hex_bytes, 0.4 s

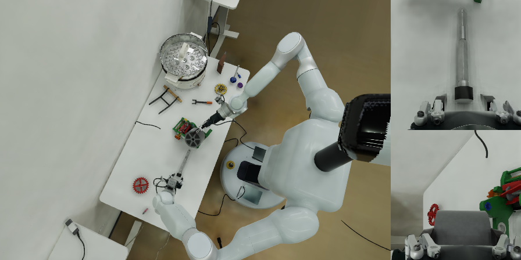R -3 1154 260, -76 51 -41, 32 84 44, 78. L -111 1312 12, 17 89 42, 92 1 -38, 51. Camera 1336, 0 97 23, 100 0 0

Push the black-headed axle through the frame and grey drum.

8008008008008008009857FA7F888A8008008006FA
